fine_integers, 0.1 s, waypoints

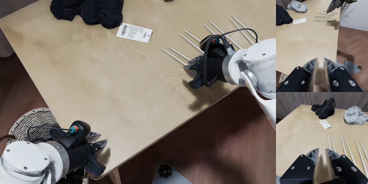R 395 -388 84, 67 18 -72, 24 -97 -2, 18. L 356 -90 67, 17 -66 -73, -96 -28 3, 18. Camera 91 -28 820, 38 -25 -89, -54 -84 0
39500,-38770,8439,-27936,-3348,-11279,1804,35581,-9006,6678,20561,-15143,7834,1846

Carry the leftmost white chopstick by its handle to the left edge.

37864,-43745,7804,-28862,-4059,-9151,1693,33927,-14877,6425,18982,-18586,5984,1780
